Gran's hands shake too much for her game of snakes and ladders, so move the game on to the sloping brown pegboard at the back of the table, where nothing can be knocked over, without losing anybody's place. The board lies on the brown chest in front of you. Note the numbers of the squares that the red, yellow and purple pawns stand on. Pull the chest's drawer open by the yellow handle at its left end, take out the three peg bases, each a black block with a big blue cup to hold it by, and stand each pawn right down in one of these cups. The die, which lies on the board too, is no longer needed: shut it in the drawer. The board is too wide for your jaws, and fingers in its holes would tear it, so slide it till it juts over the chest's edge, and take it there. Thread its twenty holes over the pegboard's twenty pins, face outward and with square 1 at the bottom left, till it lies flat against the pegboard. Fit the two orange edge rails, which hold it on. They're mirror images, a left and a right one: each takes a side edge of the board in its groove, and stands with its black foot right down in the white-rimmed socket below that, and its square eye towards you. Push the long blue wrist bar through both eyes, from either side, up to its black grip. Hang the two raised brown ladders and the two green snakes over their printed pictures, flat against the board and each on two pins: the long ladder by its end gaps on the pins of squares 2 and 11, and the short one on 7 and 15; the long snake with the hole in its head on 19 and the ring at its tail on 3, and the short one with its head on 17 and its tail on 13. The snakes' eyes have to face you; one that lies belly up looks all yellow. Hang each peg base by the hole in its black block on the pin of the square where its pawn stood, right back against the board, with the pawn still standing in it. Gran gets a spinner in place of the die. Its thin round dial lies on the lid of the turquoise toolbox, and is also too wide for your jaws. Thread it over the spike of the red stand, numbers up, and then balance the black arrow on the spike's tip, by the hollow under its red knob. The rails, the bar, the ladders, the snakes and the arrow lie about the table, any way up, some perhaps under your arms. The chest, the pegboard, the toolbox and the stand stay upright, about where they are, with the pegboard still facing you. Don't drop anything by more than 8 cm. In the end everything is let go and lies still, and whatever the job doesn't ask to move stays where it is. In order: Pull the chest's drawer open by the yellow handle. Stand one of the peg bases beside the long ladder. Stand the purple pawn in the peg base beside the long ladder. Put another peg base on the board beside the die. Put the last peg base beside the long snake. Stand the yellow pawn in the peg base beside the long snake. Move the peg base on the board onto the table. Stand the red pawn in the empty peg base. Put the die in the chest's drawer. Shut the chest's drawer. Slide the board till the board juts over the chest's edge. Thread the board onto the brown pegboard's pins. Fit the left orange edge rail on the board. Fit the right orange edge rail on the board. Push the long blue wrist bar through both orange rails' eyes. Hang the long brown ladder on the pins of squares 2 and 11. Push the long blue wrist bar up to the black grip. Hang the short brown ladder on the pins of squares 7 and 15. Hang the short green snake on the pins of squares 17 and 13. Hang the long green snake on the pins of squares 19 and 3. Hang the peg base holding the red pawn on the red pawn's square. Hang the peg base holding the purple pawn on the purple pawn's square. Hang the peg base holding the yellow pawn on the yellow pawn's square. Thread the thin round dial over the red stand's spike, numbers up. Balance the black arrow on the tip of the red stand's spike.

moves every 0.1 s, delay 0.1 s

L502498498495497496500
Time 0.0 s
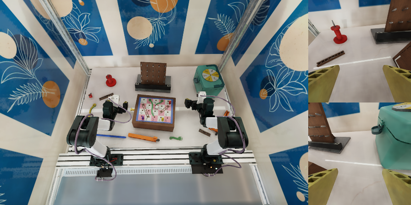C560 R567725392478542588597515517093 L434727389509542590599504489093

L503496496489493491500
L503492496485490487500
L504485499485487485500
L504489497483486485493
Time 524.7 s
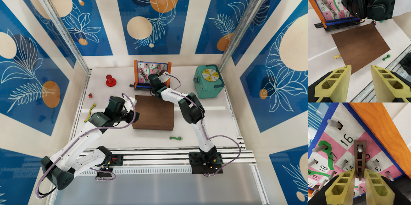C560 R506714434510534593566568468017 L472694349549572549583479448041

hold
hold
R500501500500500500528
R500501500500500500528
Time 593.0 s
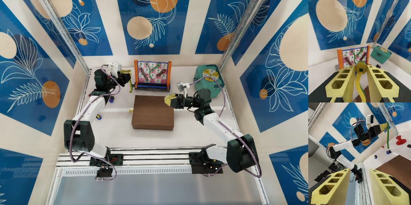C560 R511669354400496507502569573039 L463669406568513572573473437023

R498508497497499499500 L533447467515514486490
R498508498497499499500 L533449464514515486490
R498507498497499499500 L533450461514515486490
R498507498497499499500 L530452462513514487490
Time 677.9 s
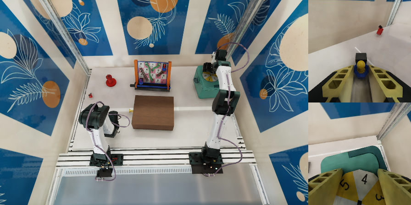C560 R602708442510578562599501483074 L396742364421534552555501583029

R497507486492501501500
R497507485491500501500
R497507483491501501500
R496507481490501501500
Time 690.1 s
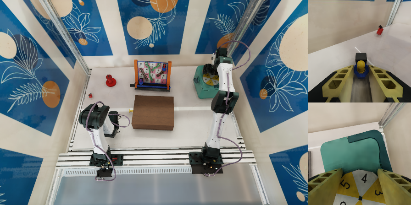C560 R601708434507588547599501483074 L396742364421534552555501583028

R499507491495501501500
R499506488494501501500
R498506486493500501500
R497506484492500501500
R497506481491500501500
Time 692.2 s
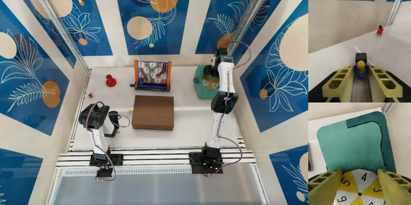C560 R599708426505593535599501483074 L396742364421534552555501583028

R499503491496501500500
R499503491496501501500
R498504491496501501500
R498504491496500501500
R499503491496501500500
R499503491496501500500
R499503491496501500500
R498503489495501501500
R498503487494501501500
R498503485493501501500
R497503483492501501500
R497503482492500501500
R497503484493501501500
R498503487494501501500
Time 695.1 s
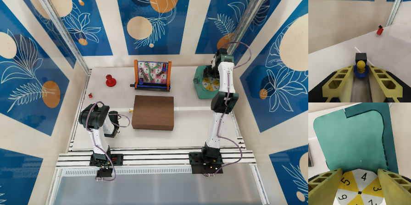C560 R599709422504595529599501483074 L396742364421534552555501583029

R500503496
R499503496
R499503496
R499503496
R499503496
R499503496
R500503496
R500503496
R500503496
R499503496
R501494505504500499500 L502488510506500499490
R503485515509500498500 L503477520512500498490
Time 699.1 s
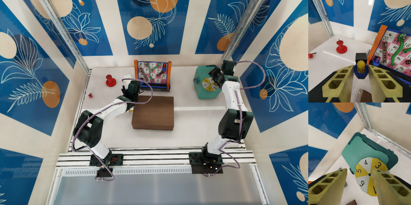C560 R598692412511569572566549443053 L457697406476541588594488531029

R503438508532506506493 L541495504494514501490
R502439507533507507493 L543498502493514501490
R502442502533507509500 L551498503493515501490
R502440506531506506500 L542497502495513501490
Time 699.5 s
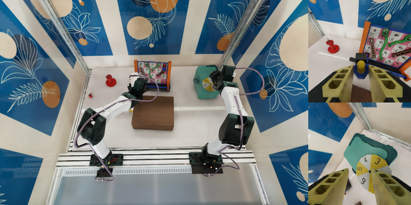C560 R598693409512563577557559443046 L469696407485546588597491521029

R502439506532505507500 L541501502494513501490
R502441505533506507500 L542505503493513502490
R501445500533506509500 L550507504493514502490
R502442503531505507500 L542505501494512501490
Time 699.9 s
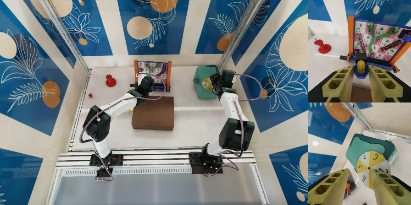C560 R597694406512558581549567444046 L479697408492550586599494513029

R502441503533505508494 L539510502494512501490
R501443500534505509494 L537514505493511502490
R500447497534505509500 L538515507494511502490
R499450493536505512500 L538522508493511503490
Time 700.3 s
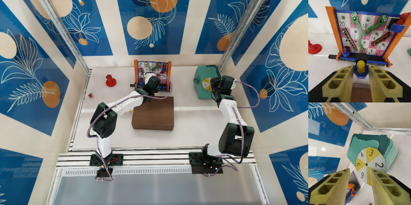C560 R597697402513552585537577448041 L491702409498556583600497504029

R498451491538506514500 L534527509493510503490
R497456486540506517500 L526527515494508502490
R497456486541506517500 L519525516495506502490
R499447495538504512500 L514515512497505500490
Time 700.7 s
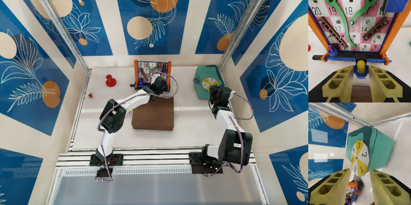C560 R595705393513544589519587454041 L499712413501562579600502498029

R499443499537502509500 L512508513499505499490
R500439501536502507500 L510503515500504498490
R499445497534501507500 L509503517501503498490
R499444500531500504500 L507502515501503498490
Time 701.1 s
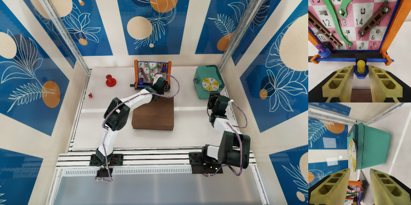C560 R594710389513535593505593464041 L502717415502564577600503495029

R500443503530500502500 L505500511501503498490
R500443506529500501500 L506496509501503497490
R500448505527500500500 L507493508502503497490
R500453505525499500500 L507493508502503497490
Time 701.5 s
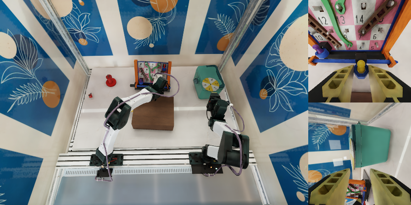C560 R593710387513529595499596471041 L501719416501565576600504495029

R500457505523499500500 L507493508502502497490
R500458505523499500500 L507493508502502496490
R500458505523499499500 L507493508502502496490
R501456505522499499500 L507493508502502497490
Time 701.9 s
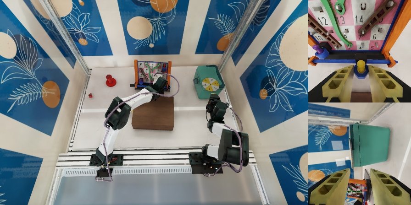C560 R593712386513526596496596474041 L501719416501565576600504495029

R501452506522499498500 L507494508502502497490
R501450507521499497500 L507493508502502496490
R501451507521499497500 L507494508502502497490
R501453506519499497500 L507494508502502497490
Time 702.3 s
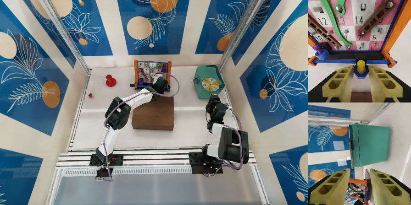C560 R593712386513524596495597476041 L502719416501565576600504495029

R501454506519499497500 L507494508502502497490
R501455506519499497500 L507494507502502497490
R501455506519499497500 L507495507502502497490
R501455506519499497500 L506495506501502497490
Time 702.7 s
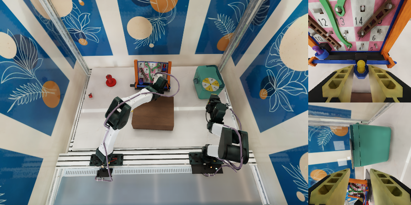C560 R593712386513523596495597477041 L502718416502564577600504495029

R501455506518499497500 L505496506501502497490
R501456506518499497500 L505496506501502497490
R500457505517499497500 L504497506501502498490
R500458505517499497500 L504497505501502498490
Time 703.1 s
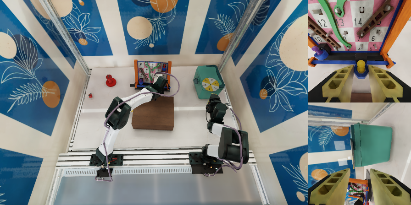C560 R593711387512522597495597478041 L502718417502564577600503494029

R501458505517499497500 L505497505501502498490
R501458505517499497500 L505497505501502498490
R501458505517499497500 L505497505501502498490
R500458505517499497500 L504496505502502498490
R500458505517499497500 L504496505501502498490
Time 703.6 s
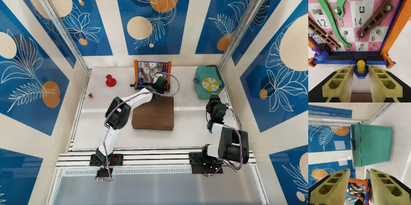C560 R593711387512522597495597478041 L502718417502564577600503494029

R501460505516500497500 L504497505
R501462505515500497500 L504496505502501498490
R501463504515500497500 L503497505
R501463504515500497500 L503497504
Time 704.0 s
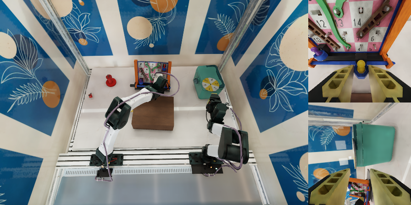C560 R593710387512520597495598480041 L502718417503564576600503493029

R501463504515500497500 L503497504
R501464504515500498500 L503497504
R501464504514500498500 L503497504
R500467504513500498500 L503497504
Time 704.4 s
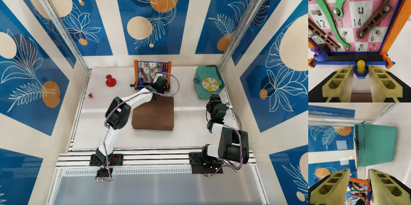C560 R593709387512518598495598482041 L502718417503564576600503493029

R500469503512500497500 L503497504
R500469503512500497500 L503498503
R501469503512500497500 L502499503
R501469503512500497500 L501499502
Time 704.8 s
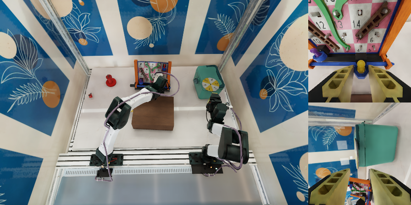C560 R593708387512518598495598482041 L503718417504564577600502493029

R500469503512500497500 L501498502
R500469503512500497500 L501498502
R501469503512500497500 L501498502
R501469503512500497500 L501498501
R500469503512500497500 L501498502
R500469503512500497500 L501498501
R501469503512500497500 L501498501
R501469503512500497500 L501498501
R500500500500500500500 L500500500
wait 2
R500496501
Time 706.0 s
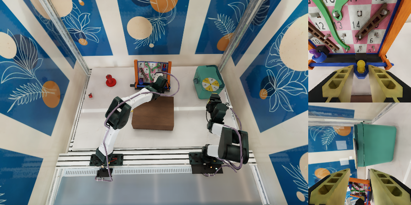C560 R593709387512520597495598481041 L503718418504563578600502493029

R500496501 L499502499
R500498500501500500500 L499502499
R500500500 L499502498
L498502498
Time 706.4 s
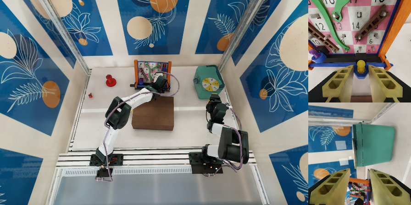C560 R593710387512521597495598480041 L503717418505563578600501493029

L498502498
R500497501 L498502498
R500496501 L498502498
R500496501 L498502498
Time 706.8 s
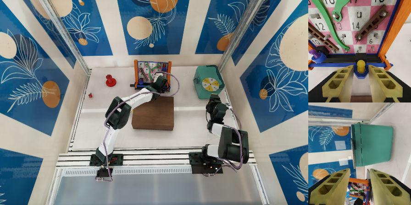C560 R593711387512521597494598479041 L503717418505563578600501493029

R500496501 L498502498
R500495501 L498502498
R500495501 L499502498
R500495501
R500495501
R500495501
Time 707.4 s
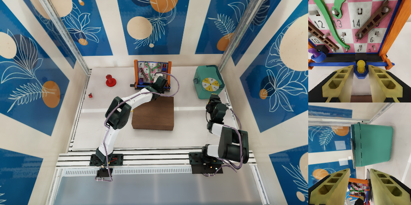C560 R593711387512521597494598479041 L503718418504563577600502493029

R500495501
R500495501
R500495501
R500496501
R500496501
R500496501
R500495501
R500495501
R500496501 L500500500
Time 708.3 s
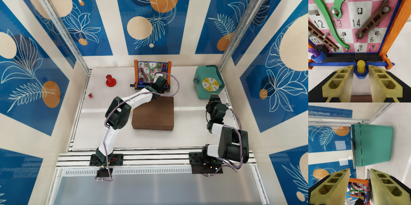C560 R593711387512521597494598479041 L503718418504563577600502493029

R500496501
R500496501
R500497501
R500497501
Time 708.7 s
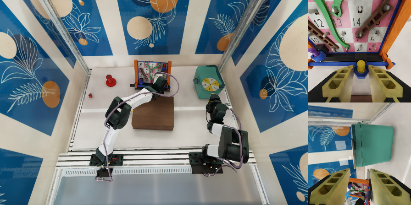C560 R593711387512521597494598480041 L503719418504563577600502493029

R500497501
R500497501
R500497501
R500497501
R500497500
R500498500
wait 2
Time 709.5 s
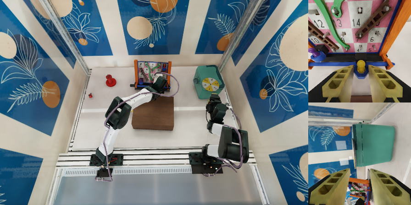C560 R593710387512520597494598481041 L503719418504563577600502493029

hold
R500494500501500499500 L501498501
R500490501503500499500 L501496501
R500486501505500499500 L501496501
R500481502506500498500 L501496501
R500478502508500498500 L501496501
R500477502508500498500 L501496501
R500476502508500498500 L501496501
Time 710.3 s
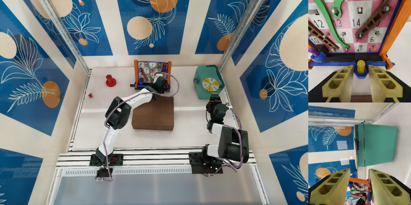C560 R593709387512517598495598483041 L503719418504563577600502493029

R500477501508500498500 L501496501
R500476502508500498500 L501496501
R500475502509500498500 L501497501
R500478501508500498500
